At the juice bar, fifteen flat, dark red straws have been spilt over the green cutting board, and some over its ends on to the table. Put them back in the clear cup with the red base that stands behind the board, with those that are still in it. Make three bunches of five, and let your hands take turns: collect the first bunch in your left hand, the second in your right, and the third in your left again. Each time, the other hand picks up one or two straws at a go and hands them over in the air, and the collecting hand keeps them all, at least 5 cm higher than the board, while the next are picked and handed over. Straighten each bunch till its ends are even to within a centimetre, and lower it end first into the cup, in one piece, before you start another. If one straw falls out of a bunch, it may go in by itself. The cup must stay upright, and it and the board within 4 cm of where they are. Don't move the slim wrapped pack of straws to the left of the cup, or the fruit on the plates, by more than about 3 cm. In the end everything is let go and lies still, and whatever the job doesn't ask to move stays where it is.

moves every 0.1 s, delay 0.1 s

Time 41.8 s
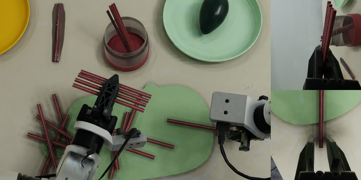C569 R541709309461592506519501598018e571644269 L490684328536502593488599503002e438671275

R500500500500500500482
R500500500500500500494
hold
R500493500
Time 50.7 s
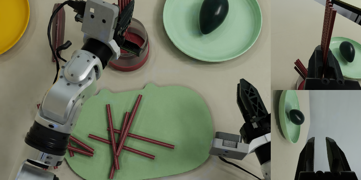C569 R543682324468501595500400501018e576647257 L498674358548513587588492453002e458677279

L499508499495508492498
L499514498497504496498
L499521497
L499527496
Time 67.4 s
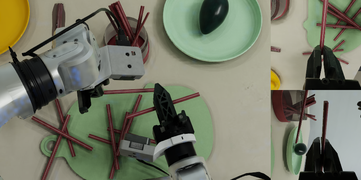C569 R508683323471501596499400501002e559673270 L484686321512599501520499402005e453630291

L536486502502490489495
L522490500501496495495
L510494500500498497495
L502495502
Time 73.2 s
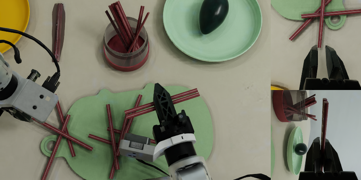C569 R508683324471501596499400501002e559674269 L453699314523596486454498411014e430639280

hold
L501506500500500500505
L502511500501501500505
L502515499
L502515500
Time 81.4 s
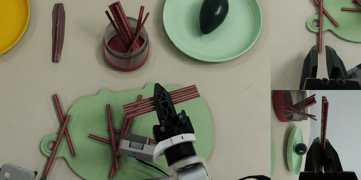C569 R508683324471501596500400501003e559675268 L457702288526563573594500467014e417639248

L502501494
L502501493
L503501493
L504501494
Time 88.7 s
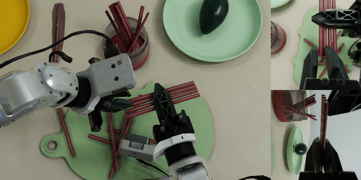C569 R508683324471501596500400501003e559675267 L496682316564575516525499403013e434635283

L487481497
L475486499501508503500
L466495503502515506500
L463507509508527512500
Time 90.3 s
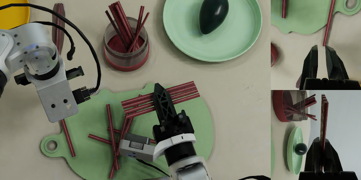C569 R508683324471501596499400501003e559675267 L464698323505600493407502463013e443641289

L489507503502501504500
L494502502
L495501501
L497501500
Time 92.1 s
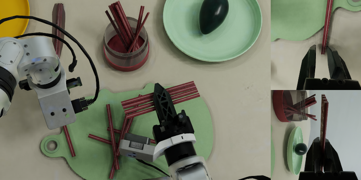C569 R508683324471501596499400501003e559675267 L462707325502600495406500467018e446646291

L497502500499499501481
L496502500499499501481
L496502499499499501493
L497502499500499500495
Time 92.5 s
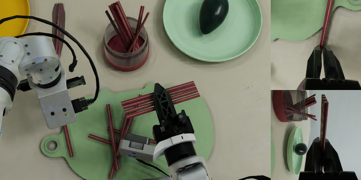C569 R508683324471501596499400501003e559675267 L462708325502600495406500467005e447647291

L498494499500499500495
L499487498499500501495
L510475499499496500495
L519468501500491499495
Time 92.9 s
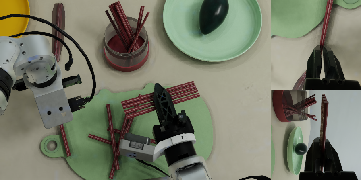C569 R508683324471501596499400501003e559675267 L460705325500600494406498465005e446645290

L523472501501476500495
L524479500501465500495
L522485499501457501495
L520487499501455502495
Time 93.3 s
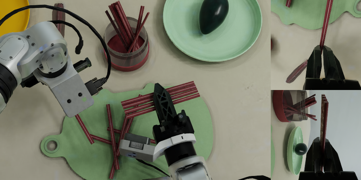C569 R508683324471501596499400501003e559675267 L466697325500600496421497439005e444640290

L518487500502454502495
L518488500502454502495
L519488500502454502495
L519487500502454502495
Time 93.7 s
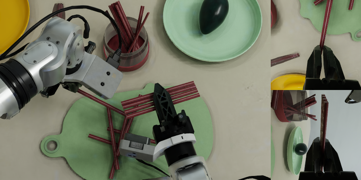C569 R508683324471501596499400501003e559675267 L472693325497600497465496407005e448636291

L521485500502454502495
L522484502503453502495
L532480502503465501495
L540477500502478500495
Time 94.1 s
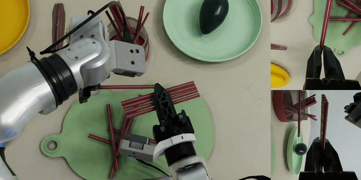C569 R508683324471501596499400501003e559675267 L481689324495600497515497401005e460635293

L538481496501489499495
L530486494501494499495
L514493497501496500495
L505496500
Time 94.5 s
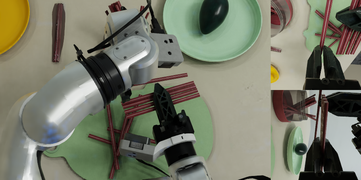C569 R508683324471501596499400501003e559675267 L495683322495600496527497404005e474633292

L499497503
L499497503
L499497503
L499498503
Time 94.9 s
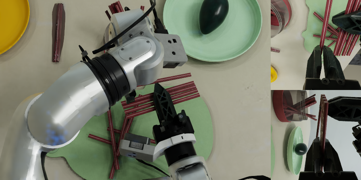C569 R508683324471501596499400501003e559675267 L495683322496600496528498404005e475633292

L499499502
L500499502
hold
hold
hold
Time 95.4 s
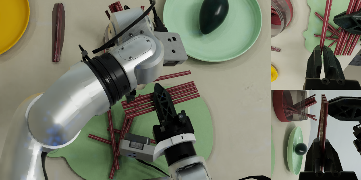C569 R508683324471501596499400501003e559675267 L495683323495600497529498404005e475633292

hold
hold
R500500500500500500517 L499499497501498499495
R500500500500500500517 L498498494501496498495
R500500500500500500512 L502498488500497498495
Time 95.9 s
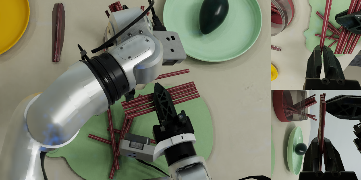C569 R508683324471501596499400501017e559675267 L494682323495600499532501405005e474632292

L506500483
L506501484
L505501486
L504501490
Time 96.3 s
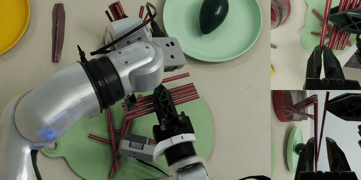C569 R508683324471501596499400501018e559675267 L495682319496600499533501406005e472631292

L503502493e500496499
L502502496e501496499
L502501496
L501501498
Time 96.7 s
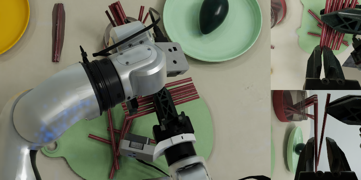C569 R508683324471501596499400501018e559675267 L496682317496600498533500405005e472630292

hold
hold
R500500500500500500489
R500499500500500500489 L502501500
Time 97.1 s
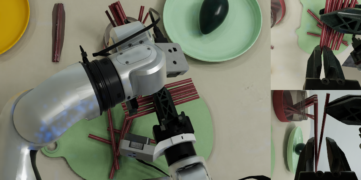C569 R508683324471501596499400501016e559675267 L496682317496600498533499405005e472630292

R500500500500500500488 L502500500500500500514
R500500499500500500494 L501500500500500500509
L500498500500500500505
L499496500
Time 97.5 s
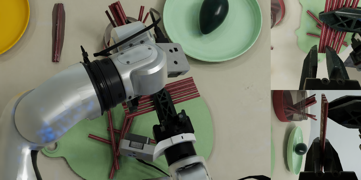C569 R508683324471502596499400502003e559675268 L496682317497600498533499406014e472630292

L493489498
L486483496
L471486495500501501505
L461492494499502501505e462483496
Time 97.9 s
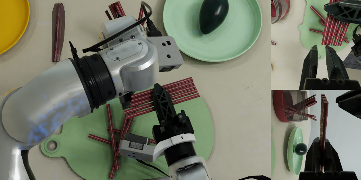C569 R507683323471502596500400502003e559675268 L493678318498600499534500406015e467627291

L460500497513509497500e441497495
L467505497526516492500
R499488505499500502498 L477505497536521489500
R497477510498500504498 L488497501543524487500
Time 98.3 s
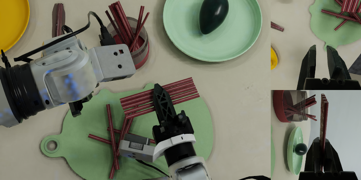C569 R507683323471502596500400502003e559675268 L476679317502599516530515406018e446628287

R494474518491498518498 L492492504546524486500
R493480523483497531498 L493490505547524485500e442513440
R491485526478496540498 L495490506548521491500e458507440
R490485527478496542498 L498493503548518496500
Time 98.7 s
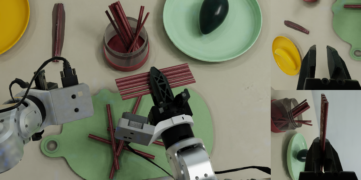C569 R505676329468507594522404515003e557675270 L465680319519576562516560421018e424639272

R493489527478496542498 L497497501547514501500
R493492526478496542498 L488494502549509503500
R493493526478496543498 L483496502545508503500
R492494526478495543498 L474499503541505504500
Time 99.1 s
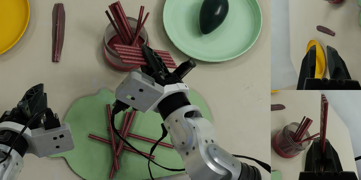C569 R500673339457515589567439543003e550680270 L458681321526528592505595470018e418643257

R491495528478495543498 L471502503529504503500
R489494528478495543498e468502514 L472505502519503502500
R487496530479495541498 L483504500509502500500
R486498532481495538498 L494504498503501500500
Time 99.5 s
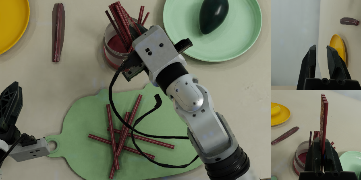C569 R496672347447515583582485555003e541681273 L448681322527503596500600497018e417646255

R485501530487496525498 L501502497
R484502526493497515498 L502503497
R488500515498498507498 L502503497
R491497506500498504498 L502503497
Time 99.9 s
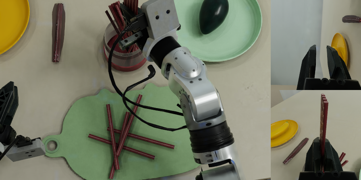C569 R492674357442514580581516556003e533678279 L447682323528501596500600499018e417647255

R494494500501498502498 L502502497
R493492499501498502498 L501501498
R493491499502498502498
R493491499502497502498
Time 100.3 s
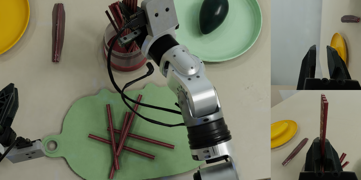C569 R492675358442514580581517556003e532677280 L447682322528502596499600499018e417647255

R494492499501498502498
R495495499
R498499499
hold
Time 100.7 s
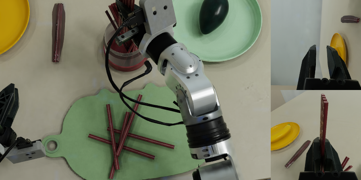C569 R491673358441512580580518557003e531677280 L447682322528502596500600498018e417647255

hold
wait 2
R499504499
R499508499
R499517498
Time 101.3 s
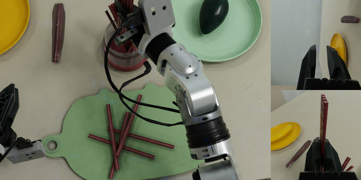C569 R490673358440512579580518557003e531677280 L447682322528502596500600498018e417647255

R500525496
R500529496
R499529495
R499525496
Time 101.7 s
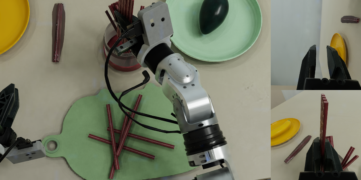C569 R490681357440512579580519557003e531679278 L447682322528502596500600498018e417647255

R499521497
R499513498501500499520
R500508498500500499520
R501505499500500499514
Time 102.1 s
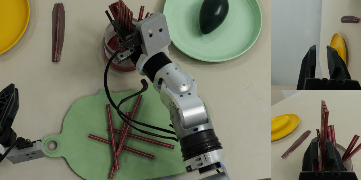C569 R489686356440511580580519557014e530680276 L447682322528502596500600498018e417647255

R501504499
R501504499
R501504499
R500503499
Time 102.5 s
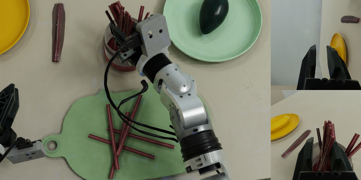C569 R489686356440511580580519557021e530680276 L447682322528502596500600498018e417647255

R500502500
hold
hold
hold
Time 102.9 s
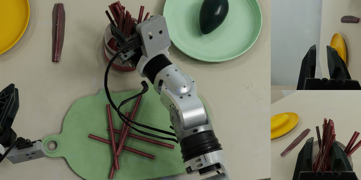C569 R490687356441512580580518557021e530681276 L447682322528502596500600498018e417647255

hold
R503491498 L505497502502502504500
R505483497 L509493503503503509500
R513475487 L520496508505505515500
R521472478 L529502510507506518500
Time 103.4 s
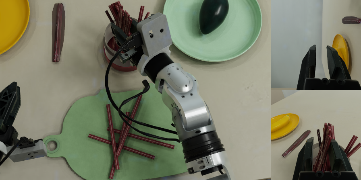C569 R490684355440512579580517558021e532681275 L450681323531502595493600500018e418647256

R519479470501494495495 L529507512506504514500
R512488467503487488495 L525508511504502508500
R505500471504477478500 L512505508502499504500
R499507475505470472500 L501502505501499503500
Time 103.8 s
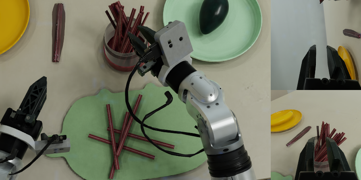C569 R498678345435517574576507565018e541682272 L460683326536502593482598505018e420653261

R499511481505467469500 L497499503
R500513484506468468500 L499499503
R502514486506468467500 L499498503
R503515486506468466500 L499498503
